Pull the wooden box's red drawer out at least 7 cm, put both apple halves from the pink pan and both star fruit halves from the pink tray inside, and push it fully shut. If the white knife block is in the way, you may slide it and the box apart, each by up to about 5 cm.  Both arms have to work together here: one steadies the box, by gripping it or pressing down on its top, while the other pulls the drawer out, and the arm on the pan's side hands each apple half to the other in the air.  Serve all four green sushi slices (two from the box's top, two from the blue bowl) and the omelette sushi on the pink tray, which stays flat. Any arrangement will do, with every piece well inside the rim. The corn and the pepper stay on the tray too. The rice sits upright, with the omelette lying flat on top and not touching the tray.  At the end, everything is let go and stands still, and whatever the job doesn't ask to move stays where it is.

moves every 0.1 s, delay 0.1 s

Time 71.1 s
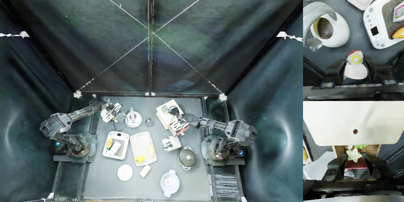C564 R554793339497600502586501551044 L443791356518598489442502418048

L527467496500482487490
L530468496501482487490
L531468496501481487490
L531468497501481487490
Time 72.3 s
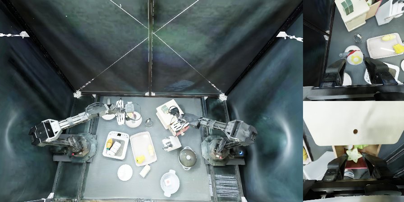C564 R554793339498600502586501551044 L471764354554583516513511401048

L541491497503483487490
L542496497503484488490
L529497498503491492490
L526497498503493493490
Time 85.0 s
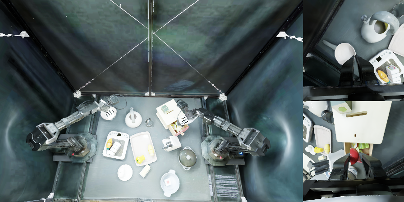C564 R552779343461592500580534550027 L435781364523595520564501423000

R503522503500501496490 L478533505491499509500
R502518501 L485533500492499507500
R502515499 L489534497493500506500
R502512499 L491529497494500505500
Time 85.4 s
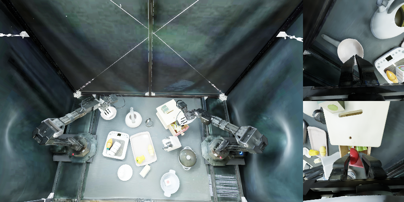C564 R553785345464593502582531548027 L428790368513598512565501424000

R500510500 L492527495495500504500
R499509500 L493526493496500503500
R499508500 L493526492496500503500
R499506500 L493521492496500503500
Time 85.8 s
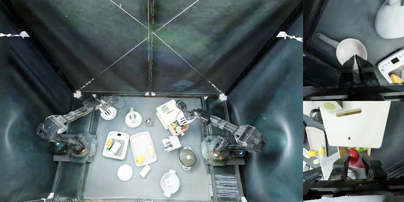C564 R553786345465593501582531548027 L427797368511599510565501424000

R499505500 L494519493497500502500
R499504500 L494518492497500502500
R499504500 L494519492497500502500
R499503500 L494518492497500502500
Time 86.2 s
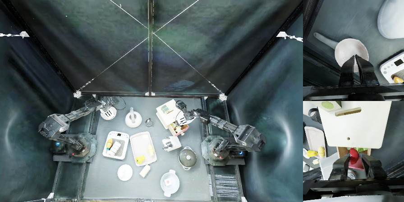C564 R553787345465594501583530548027 L427800368510599510565501424000

R499502500 L496518494497500502500
L497517495496500502500
L497514495496500502500
L497511495497500501500
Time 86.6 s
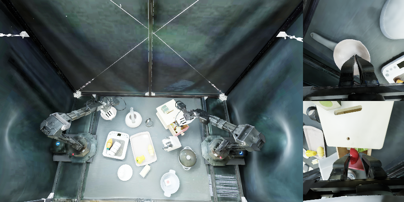C564 R553788345466594500582530548026 L426803368510599510565501424000

L497509495
L497508495
L495508495497500502500
L495508494497499502500
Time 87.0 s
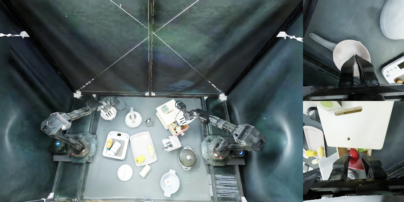C564 R553788345466594500582530548026 L427803368510599509565501424000

L496507495
L497505495
L498503497
L499501498
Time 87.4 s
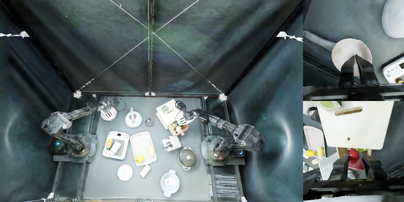C564 R553788345466594500582530548026 L426805367509599508565500424000

hold
hold
hold
R500500500500500500514 L501501500
R500500500500500500512 L500502501
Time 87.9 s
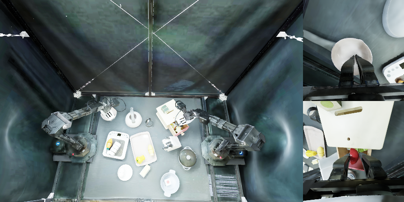C564 R553788345466594500582530548027 L426805367508599507565500424000

R499500500500500501510 L500504500
L500505500
L499504499
L500503499
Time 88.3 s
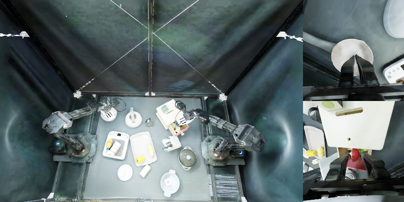C564 R552787345465594501582530549037 L426806367509599508565500424000

hold
hold
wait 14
R501495499 L500495500
R502490499 L500489500
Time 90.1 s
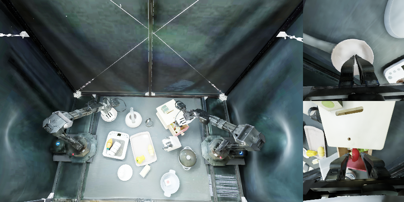C564 R552788345465594500582531549037 L426807367508599507565500424000

R505480495502500499500 L501475499
R507472493505501499500 L504461501
R514467486508500498500 L511453495503499498500
R520465479510499497500 L517451487503498498500
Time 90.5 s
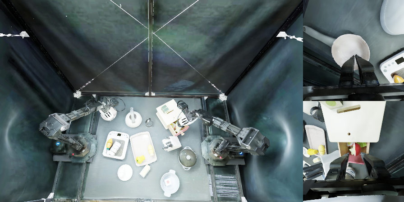C564 R556781342467594503583528548037 L425800364507600505566499425000

R524475477510499497500 L523460479503499498500
R525487478510499496500 L525470475503499498500
R525494480509499496500 L525476473503499498500
R519502485509499496462 L526478472503499498540
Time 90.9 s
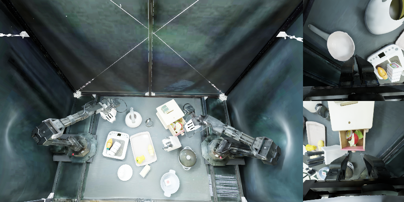C564 R564773335469594514584520550037 L431789356507600507570500428000

R515508490509499496462 L526480471503499498540
R511512493509500496476 L527482471502499498537
R507509496507499497495 L521485480502500498517
R503515498506499497500 L521485480502500498506
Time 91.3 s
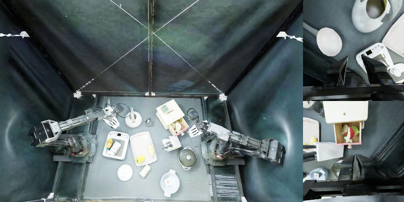C564 R569775331473593524585512551000 L438785344506599508572501430044

R502520502506500497500 L523483477503499498500
R502525502506499496500 L526482470503499498500
R501519502505499497500 L521485478502500498500
R499520502504499497500 L521485479
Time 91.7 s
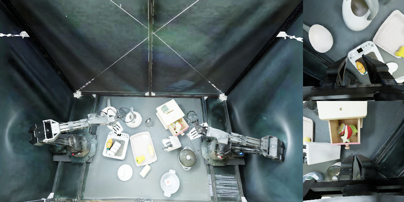C564 R570781331475592530586507551000 L445782335506599509574502432047

R497521504504499497500 L524484477502499498500
R496524504503499497500 L528484470502499498500
R498519503503499498500 L522488476
R498516502 L521490477502500499500
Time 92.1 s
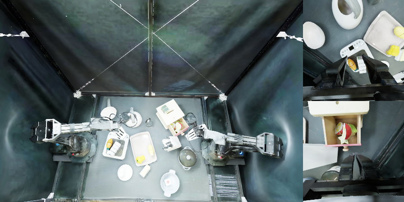C564 R570787332477591533586504550000 L450779327507599510576502435047

R498515502 L524491474502498499500
R498516502 L528491468
R499512502 L521493476
R500510501 L521496477501500498500
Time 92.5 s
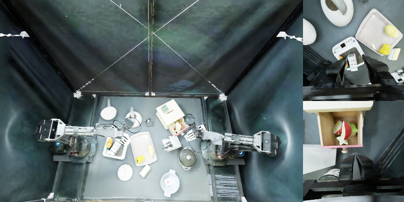C564 R569792332476591535586503551000 L458778316506599512577503436047

R500508502 L524499475501498498500
R500508502 L527500468501498498500
R501506501 L522498476
R500504502 L521500476502500498500
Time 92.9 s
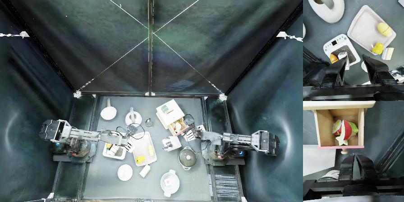C564 R568794333476591535586503551000 L464779307506599512579503439047

R499503502 L524502474502499498500
R498502503 L526504467501499498500
R498501502 L521500475
R498501502 L522500475501499497500
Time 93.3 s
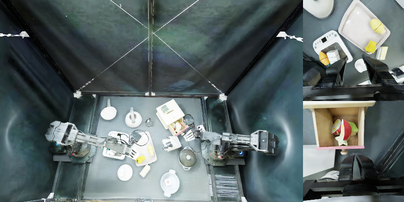C564 R568795333477591534586502551000 L470782297505599514581504441047

R498500502 L525502473501498497500
R498500502 L527503467
R498500502 L521500474
R498500501 L522500474501500498500
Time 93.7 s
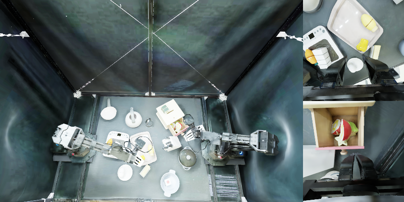C564 R569795333477591534586502551000 L477785288506599514582503443047

R497499501 L524501471501498498500
R497499501 L526501467501498497500
R497499501 L521499473
R498498501 L519498478500500497500
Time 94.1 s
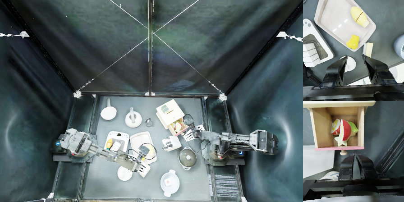C564 R568796334478591535586501551000 L483789278506599516584504445047

L518497481
L517496482500499498500
L514495483
L513494486
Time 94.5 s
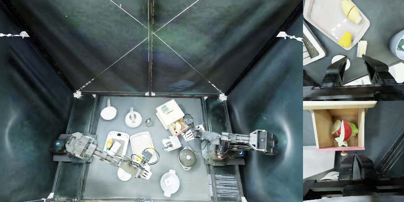C564 R568795334478591535586501551000 L487791272505599516584504447047

L511493489
L510492491500499497500
L509492491500499497500
L509492490
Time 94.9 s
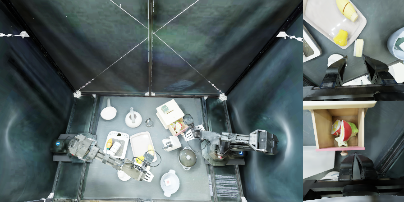C564 R568795334478591535586502551000 L490792269505599516585504448047

L510492491
L509492492
L508491495500501497500
L506490497
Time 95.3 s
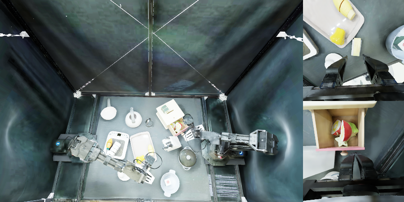C564 R568795334478591535586502551000 L491793266505599516585504448047

L505490498
L505489498
L505489498
L505490498
L504491499
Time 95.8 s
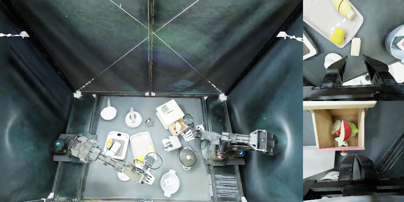C564 R568795334478591535586502551000 L491792266505598516585504448047

L503493499
L502494500
L502495500
L500496500
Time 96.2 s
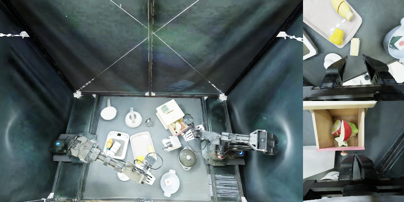C564 R568795334478591535586502551000 L492792266507598517585503447047

L501496500
L500497500
hold
hold
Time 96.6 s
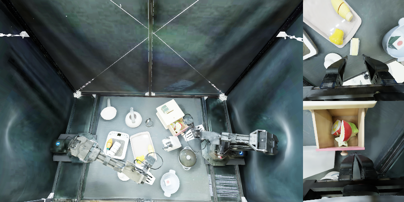C564 R568795334478591535586502551000 L492790266507598516585502447047

hold
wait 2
R501495499 L498503501500501500500
R501489498 L497506502500503500500
R501477496 L497513503500505501500
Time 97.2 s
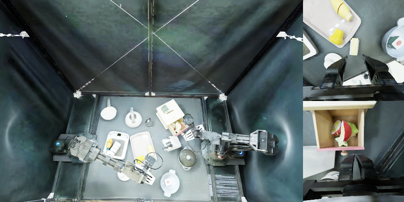C564 R568794334478591535586501551000 L492790266508598516585502447047

R501467494 L498519504500507501500
R497461496 L499523505500506501500
R493460500 L499528506501505502500
R493468502 L499526507501503502500
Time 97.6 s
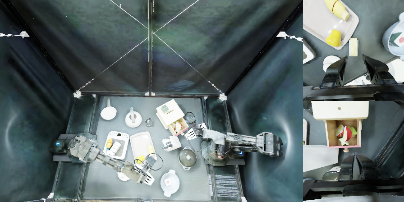C564 R568783333478591535586501551000 L493794265511598514581500441047

R485475510 L498529508502502503500
R477480518 L498530509502501503500
R480487516 L498527509501500503500
R480498516 L498522509501500503500
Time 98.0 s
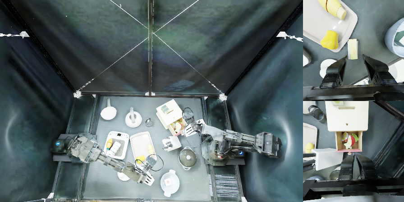C564 R563774337478591535586501551000 L493799265512598514579499439047

R479505517 L497520509502499504500
R479508518 L497518508502499504500
R484506514 L497516508501499503500
R488507510 L498514508501499503500
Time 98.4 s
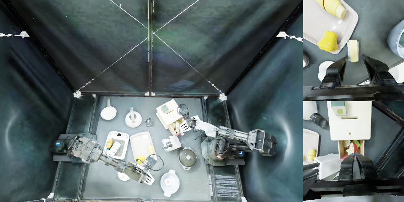C564 R556775342478591535586501551000 L493802266511598514579500438047

R490507508 L499513507501499503500
R492507507 L498513506502499503500
R492506506 L498512506501499503500
R493505506 L500510506501499503500
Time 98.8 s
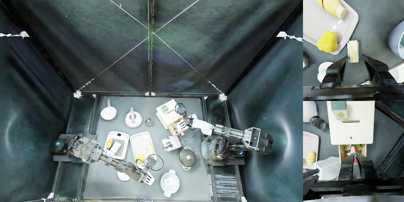C564 R554778345478591534586501551000 L494802266511598514579500438047

R494505505 L500510505
R495504506 L500510505
R495505505 L501509505
R497503504 L500510505
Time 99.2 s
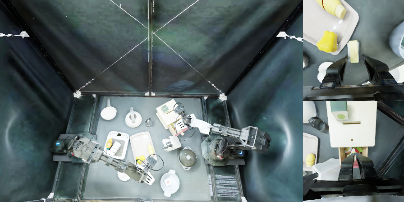C564 R552780347478591534586501551000 L493803266511598515579501439047

R498501502 L500509505
L500507504
L501504502
L500502501
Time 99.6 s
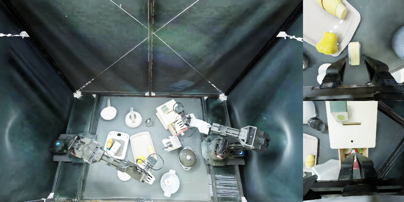C564 R552781347478591534586501551000 L493805267509598515579502439047

hold
hold
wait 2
L500500500500500500460
L500500500500500500460
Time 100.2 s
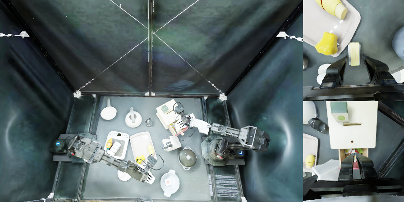C564 R551781348478591535586501551000 L494805267509598515579502439042

L500500500500500500464
L500500500500500500464
L500500500500500500464
R502501499 L499494499
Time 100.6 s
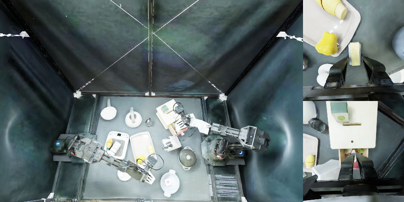C564 R551781348478591535586501551000 L494805267509598515579502439037

R504503499 L500488499
R505505498 L498476500500497500490
R507508498 L498464500500495499490
R507509497 L498455507499489498490
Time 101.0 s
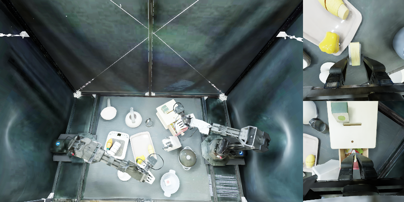C564 R551781347477591535586502552000 L493802268506598516580505440037

R506509496 L496453512499485497490
R506507497 L497465512499488497490
R507505495 L496472520499487498490
R509504492 L494474528499484498490
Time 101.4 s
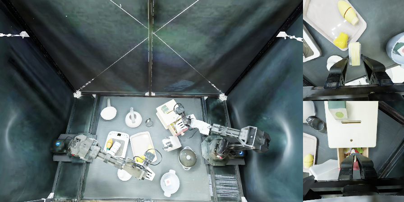C564 R552783347477591535586502551000 L491791272505598517588504452037

R509504492 L493476528500485498490
R508504491 L490482532500484499490
R508505491 L487488536500483500490
R508505492 L488490532500485500490
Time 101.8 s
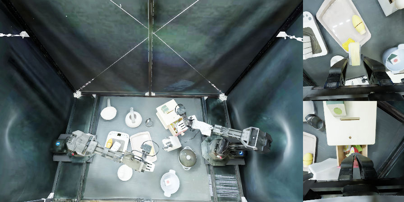C564 R554783345477591535586502551000 L490785281503598518595502469037

R508502493 L487494535500484500490
R507500494 L486499536500482500490
R507500494 L487500532500484500490
R509496493 L488504533500484499490
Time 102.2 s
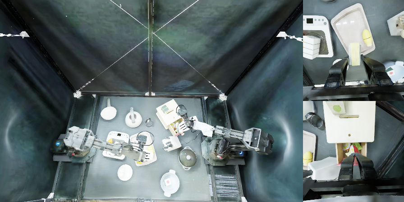C564 R555782344477590536586502551000 L487784293499598518599503489037

R510492491 L487509534500482499490
R509493492 L489508528500485499490
R513493488 L489514524500484500490
R519492484 L490518520500482500490
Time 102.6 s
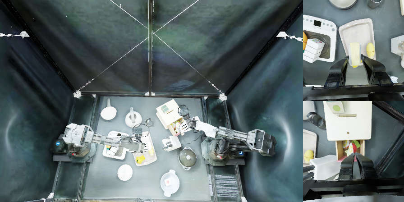C564 R558779342477591536586502550000 L484787304497598518600502509037

R525498477 L490524514500483501490
R529507474 L490529508500486501490
R526519476 L491531502500492502490
R522527480 L492531500500496502490
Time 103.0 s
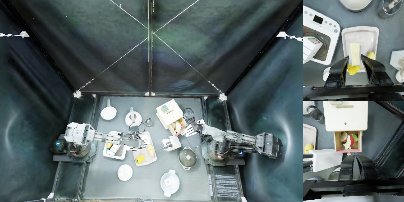C564 R565777335476590535586503551000 L483793308495598517596500527037

R515532489499500497500 L493527500
R509531495 L494522501
R506528499 L494517501
R504525501 L493514501
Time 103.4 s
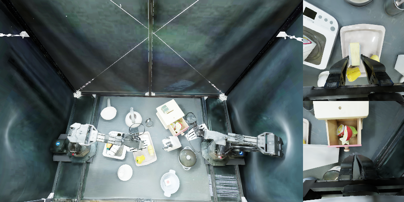C564 R569785332476591535586503551000 L483800308495599516596500529037

R503521502 L493511501
R504518502 L493509501
R504516502 L492509501
R504514501 L493508501
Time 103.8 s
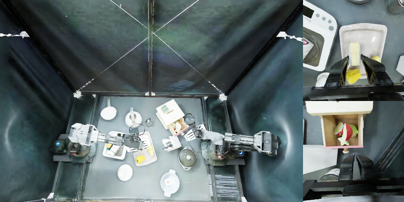C564 R568790333476591535586503551000 L483802308495599516596500529037

R504513502499501497500 L494507501
R502512502 L496506501
R502512503 L497506501
R502509501 L497505501
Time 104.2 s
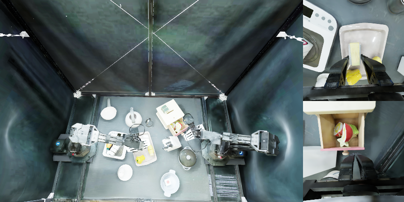C564 R567793334476591535586503551000 L482803308495598517596500529037

R504507500 L498503501
R505505499 L499502501
R505505500 L498502501
R505506499 L498502501
R505505499 L499501500
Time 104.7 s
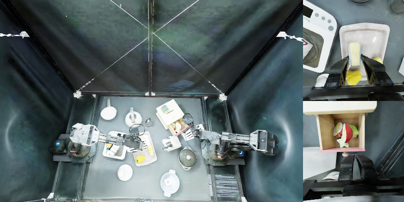C564 R567794334477591535586503551000 L482804308494598517596501529037

R504504499 L499501501
R503503500
R502502500
R502501500
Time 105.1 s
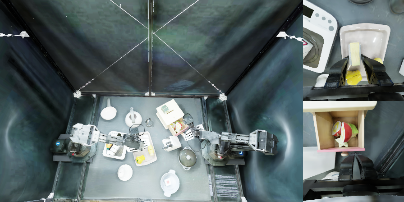C564 R568795334478591535586502551000 L482804309493598517596501529037

hold
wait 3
L500500500500500500514
L500500500500500500509
L499501500500500500507
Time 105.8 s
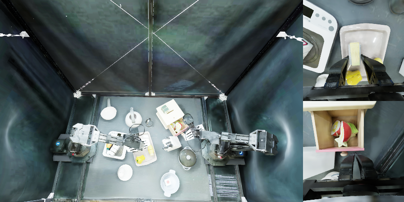C564 R568795334478591534586502550000 L482804309493598517596501529041

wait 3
R499501502 L499495499
R497501505501500501500 L499490499
R492499511503500502500 L501478498501503500500
R490499515504500502500 L504466496501506498500
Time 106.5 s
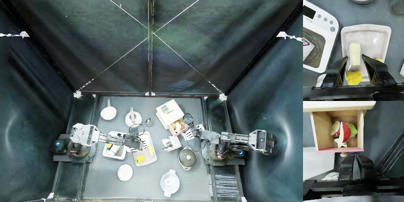C564 R568795335478591535586501550000 L481803309492598517595503530045

R485498520504500503500 L508459491501511496500
R480496525505500505500 L510456487501516495500
R478495528506500505500 L515460480502520494500
R478494529506500505500 L519464476502522493500
